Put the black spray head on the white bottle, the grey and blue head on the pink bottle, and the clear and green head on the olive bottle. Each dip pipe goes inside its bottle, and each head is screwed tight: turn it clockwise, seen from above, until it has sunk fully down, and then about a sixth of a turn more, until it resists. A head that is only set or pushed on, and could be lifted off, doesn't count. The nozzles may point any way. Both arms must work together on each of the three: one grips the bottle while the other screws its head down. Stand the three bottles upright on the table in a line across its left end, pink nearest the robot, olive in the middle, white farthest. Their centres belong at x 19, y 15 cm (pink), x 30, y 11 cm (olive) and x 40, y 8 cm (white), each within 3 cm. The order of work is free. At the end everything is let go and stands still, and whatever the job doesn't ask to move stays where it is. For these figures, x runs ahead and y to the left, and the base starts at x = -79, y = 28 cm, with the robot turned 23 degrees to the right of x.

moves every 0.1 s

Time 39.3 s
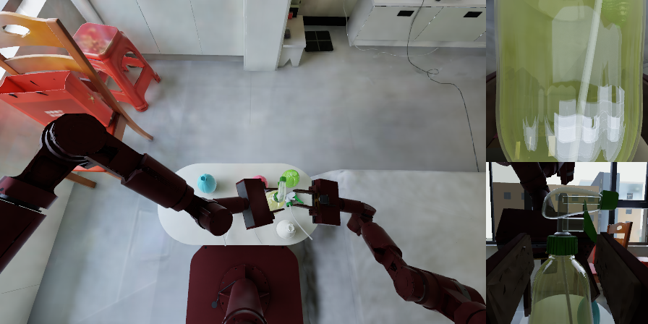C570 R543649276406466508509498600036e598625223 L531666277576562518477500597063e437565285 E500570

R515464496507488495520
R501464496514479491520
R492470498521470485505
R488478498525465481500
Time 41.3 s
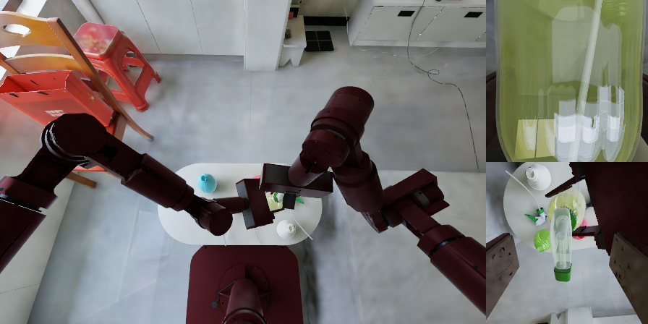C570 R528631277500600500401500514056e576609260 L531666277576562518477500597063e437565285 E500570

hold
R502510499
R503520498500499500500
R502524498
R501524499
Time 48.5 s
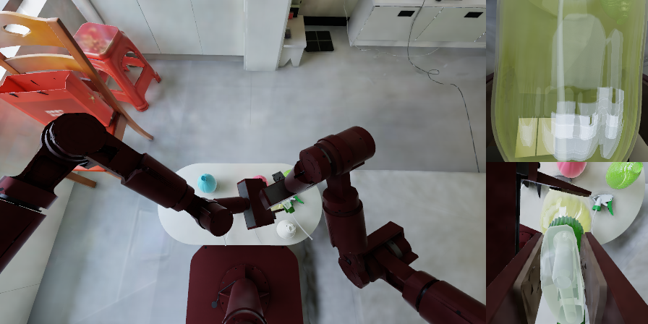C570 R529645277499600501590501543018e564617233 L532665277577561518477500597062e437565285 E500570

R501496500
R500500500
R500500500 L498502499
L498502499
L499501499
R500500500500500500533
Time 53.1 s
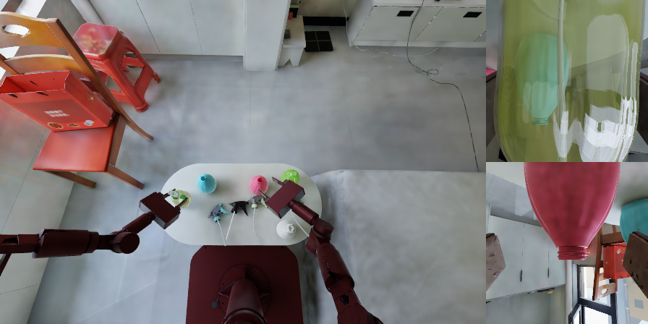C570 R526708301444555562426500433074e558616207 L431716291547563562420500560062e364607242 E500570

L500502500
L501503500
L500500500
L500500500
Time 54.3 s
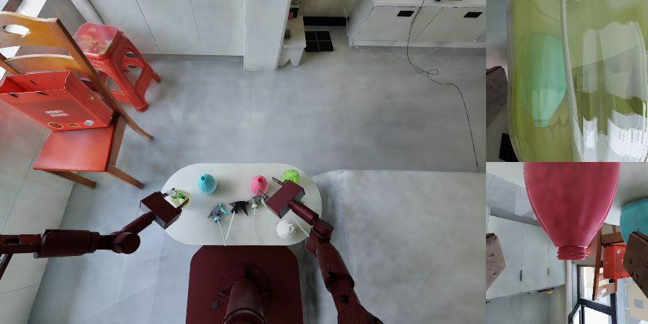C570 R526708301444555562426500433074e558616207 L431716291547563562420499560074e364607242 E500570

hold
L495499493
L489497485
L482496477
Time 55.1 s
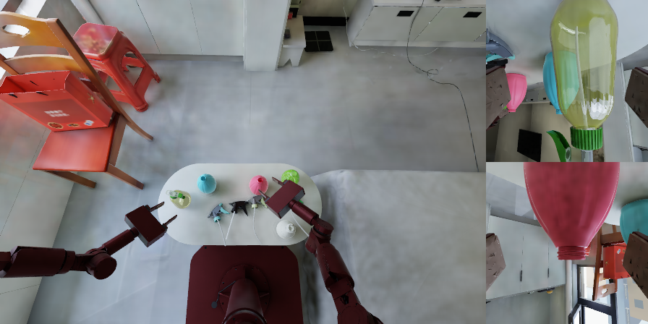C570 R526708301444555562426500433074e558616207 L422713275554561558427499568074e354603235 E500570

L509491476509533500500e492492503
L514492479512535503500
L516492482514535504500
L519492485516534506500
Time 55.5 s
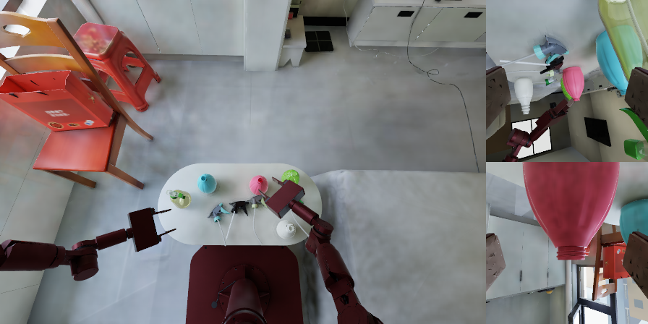C570 R526708301444555562426500433074e558616207 L428709264577556531475481595074e352600239 E500570

L520493487518532509500
L522496490519530512468
L524498492519528515468
L529501497518525519489
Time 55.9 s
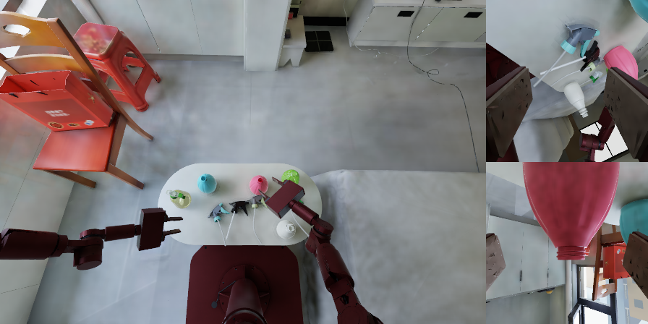C570 R526708301444555562426500433074e558616206 L438709260574566514525455586044e352598242 E500570

L531503500516521520500
L520501498508512512500
L522506498506511517500
L534510504509516527500
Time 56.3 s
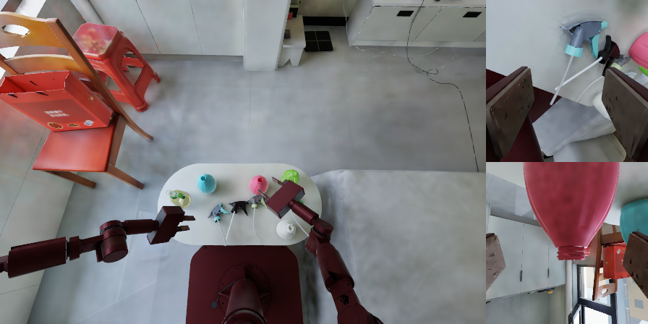C570 R526708301444555562426500433074e558616207 L449711261556582509556454569043e359607228 E500570

L542514509504516533500e571542502
L545514515500515533500
L538520516499510524500
L530530511497506515500
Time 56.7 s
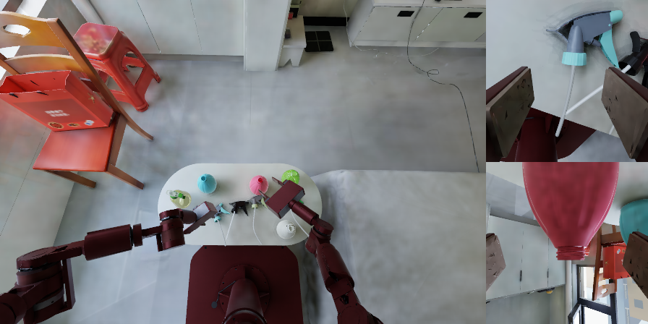C570 R526708301444555562426500433074e558616206 L464717265523597503580480557043e387619234 E500570

L516533505498503508500
L511529503
L503518501
L502504500
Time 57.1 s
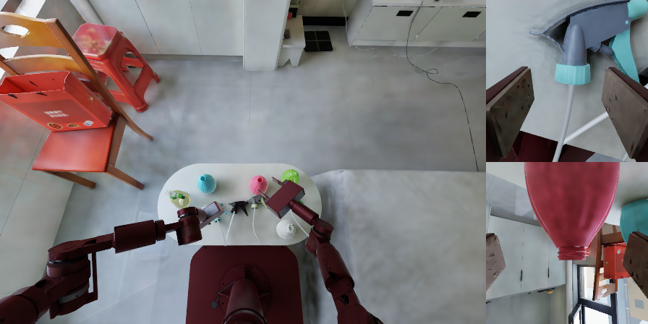C570 R526708301444555562426500433074e558616206 L467729266515599500583487555043e401620238 E500570

hold
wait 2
R497502501 L501502500500501500500
R495505502 L502504500500503500500
R494506501 L502505500499503500500
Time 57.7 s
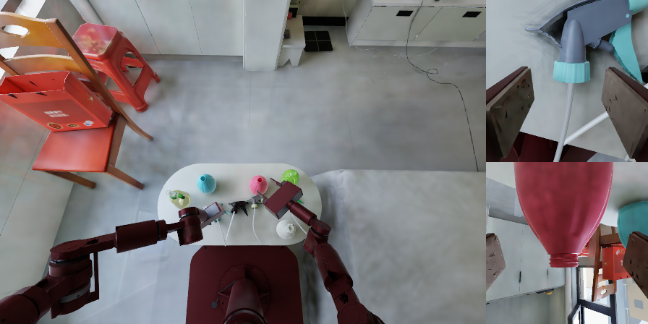C570 R524709300444556561426500432074e558616207 L468730266515599500584487553043e402620238 E500570

R494505502500499499500e509505501 L502505501499503500500
R494504503e510506501 L503505501
R496505503 L503505501500501500500
R496505505 L502505500
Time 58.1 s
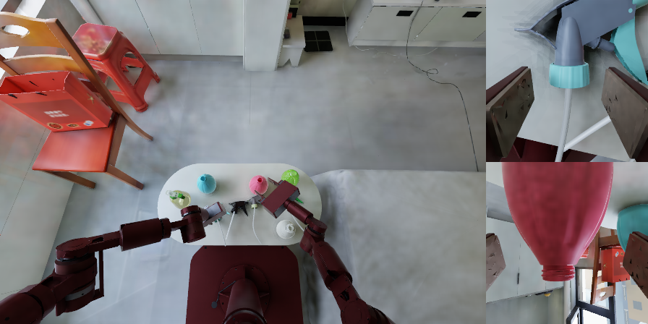C570 R522711301444556561427500432074e561617208 L469732266515599498585488551043e405620239 E500570

R495504506 L501505500
R495504506 L501505500
R495504505e508504507 L501506500
R496504506e509504507 L501506500
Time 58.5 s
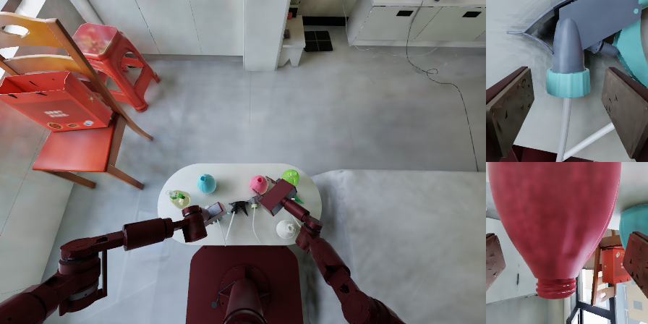C570 R520713303444556561427500432074e562618212 L469734266515599498585487550043e408620239 E500570

R497505506 L501505500
R496505506 L501505500
R495504506 L501506500
R495504506 L502506500
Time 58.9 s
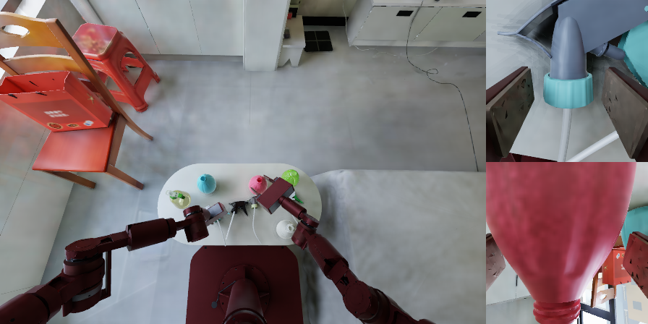C570 R518715305444556561427500432074e564619216 L470737266515599498585487550043e410620239 E500570

R495504506 L502506500
R498502504500500500460 L501503499500501500460
R500500502501500500460 L500500499500501500460
R500500500501500500460 L500500500500500500470
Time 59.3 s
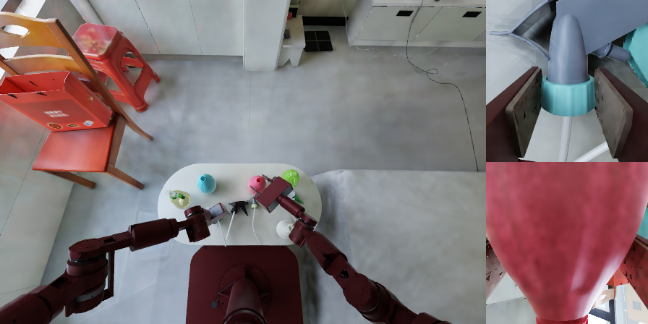C570 R517717307444556561427501432067e565619220 L470738266516599498586487550030e412619239 E500570

R500500500500500501460 L500500501500500500470
R500500500500500500460 L500500500500500500470
hold
hold
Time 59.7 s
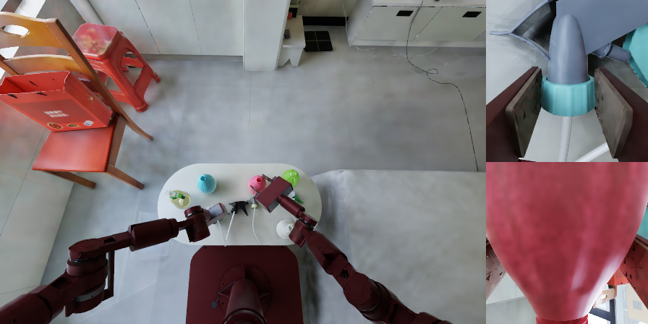C570 R517717307444556561427501432067e565618219 L470738266515599498586488550030e411619239 E500570

hold
hold
R500493500 L500480500500501499490
R499485500 L499460500499503498490
R498484498 L494452501496511494490
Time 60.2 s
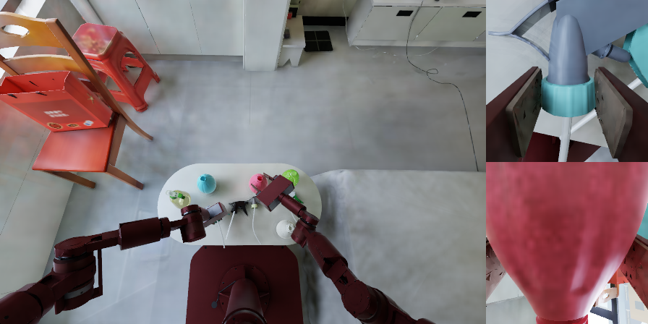C570 R518713308445556562426501433067e563618216 L471728265519598495588486545030e402619241 E500570

R498484498501499500490 L495450499493519490490
R493481495502496501490 L496450501493523484490
R488478492504493502490e504503481 L497449503495524480490e461485515
R487477490505493502490e507504481 L498448506500523476490e461486506
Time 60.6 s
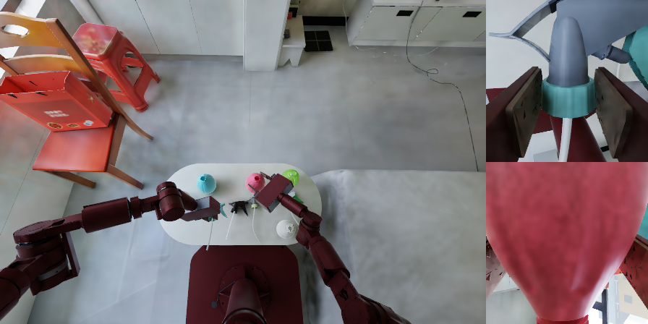C570 R513704305439552560431502428067e562618208 L470706265538590478592464513030e385613248 E500570

R489477490504493502490 L500447506503523473490
R484477488504490502490 L499447510507521472490
R481478486505488502490 L500447512511519471490
R479478485504487502490 L499449513515516471490
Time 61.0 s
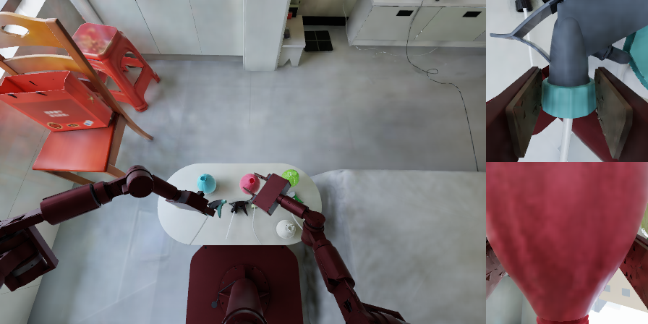C570 R508695301431547555440505420067e563619204 L470686268561573471572433482030e372608249 E500570

R479478485504487502490e513506495 L498450514518514471490e478499480
R479481485502486501490e516508498 L496452515521511472490e482503476
R478483484500484499490 L496453515523510472490
R477483484500484498490 L494454516526507474490
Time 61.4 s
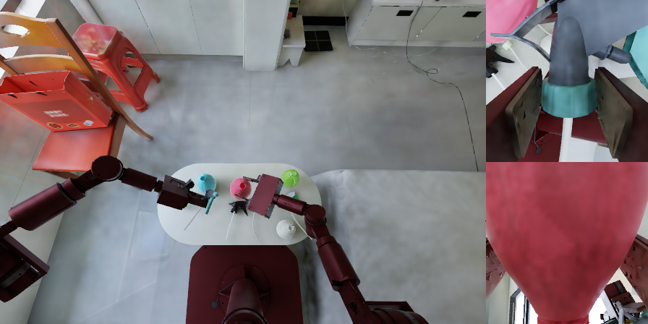C570 R497686293419545537461505408067e568621203 L469663276586547478527423442030e364608239 E500570

R478483483500484498490 L493455516527505476490
R479485484499485497490 L490456515529503478490
R481487487498487496490e509505515 L489457516531502478490
R481488487497487495490e509504517 L487458515532500480490e504511476
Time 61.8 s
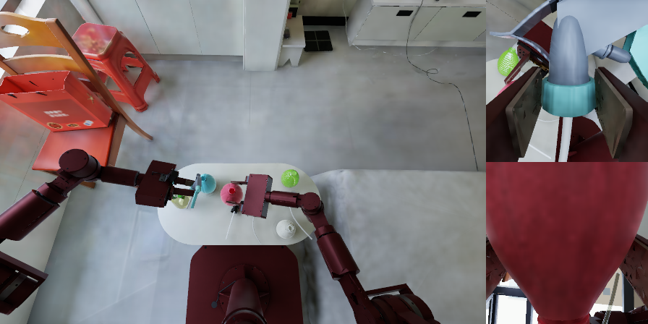C570 R488680286415550518481504402067e570622208 L465644283597523490502454411030e361610230 E500570

R482488487497486494490 L487458514532498481490e507512477
R487488492498491496490 L491464510529498484490
R492488496499495498490 L494468508526497487490
R495489496499496498490 L505479502517497492490
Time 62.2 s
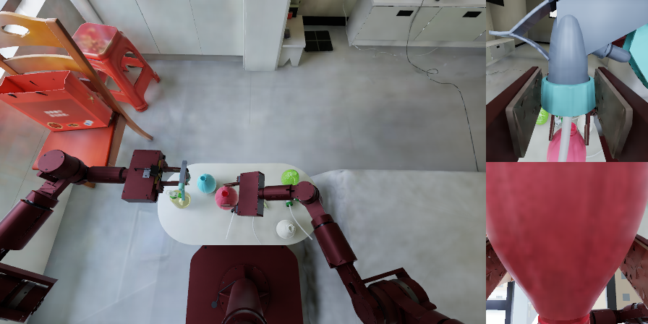C570 R483675283416554506494501400067e570623213 L462629288600504499499494400030e364614223 E500570

R495489496499496498490e506502508 L514490496508498496490
R496494498e507502506 L510496496504500498490
L503499498
hold
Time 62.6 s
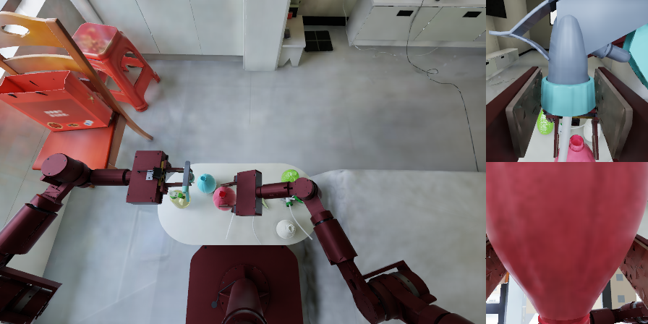C570 R482673282417556503497501400067e571623215 L465627287600501500500499400030e367616221 E500570

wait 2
R500498500 L521500494
R500496500 L541500487
R500495500 L548500483
R500495500 L547500484
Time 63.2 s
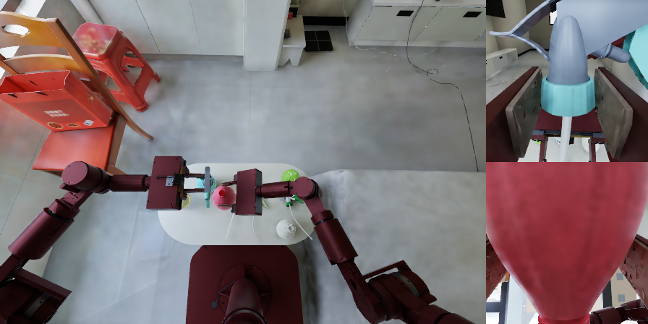C570 R482671283417555503496501400067e572623215 L481627282600501500500500400030e372618220 E500570

R500495500e509503502 L536500488
R500495500e510503503 L525500491e517507495
R501494501 L512500496e511505495
R501493500 L504499498
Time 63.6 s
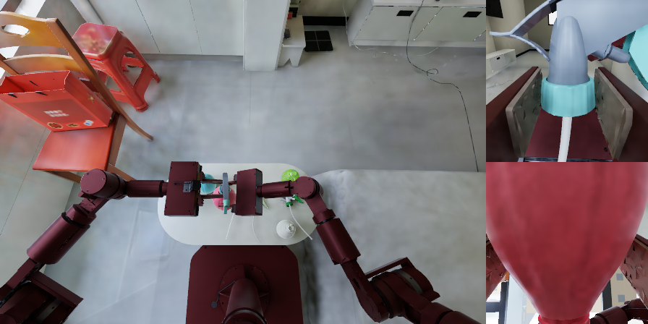C570 R482670282417556503496500400067e574624216 L490627278600501499499500400030e378621219 E500570

R500491500 L500499500
R500490500 L500500501
R500491501e507502503 L497505502500500499490
R500493500e509502504 L495509503500500498490
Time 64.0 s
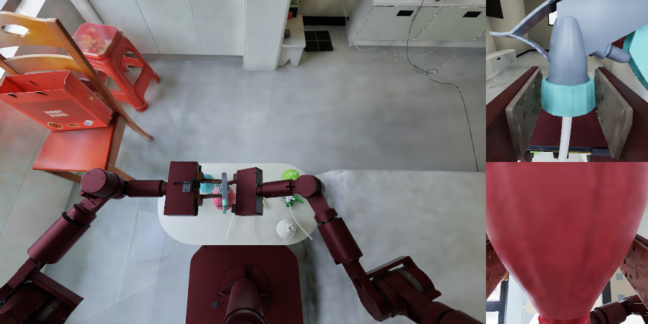C570 R482665282417556503497500400067e575624216 L489629279600500499499500400030e379621219 E500570

R501492501 L495512504499499496490
R500491500 L495514505499499495490
R500491500 L495515504500500496490
R500491500 L495514504500500496490
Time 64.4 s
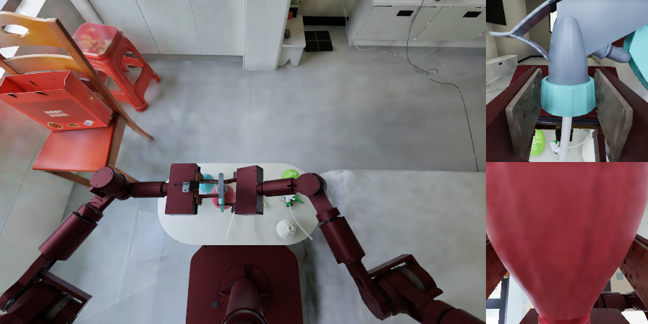C570 R482661282417555503497500400067e576624217 L487635280600494500500500400030e383622219 E500570

R500491500 L496514504500500495490
R500491501e506501504 L497515504500500495490
R500492501e507502505 L499511503500500497490
R500494500 L500508502500500498490
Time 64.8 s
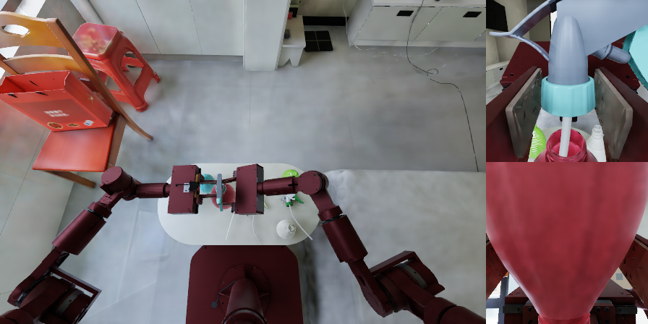C570 R482658282417556503497500400067e577625218 L486640282599489500500500400030e386623221 E500570

R500497500 L500504501
hold
hold
hold
L498503500
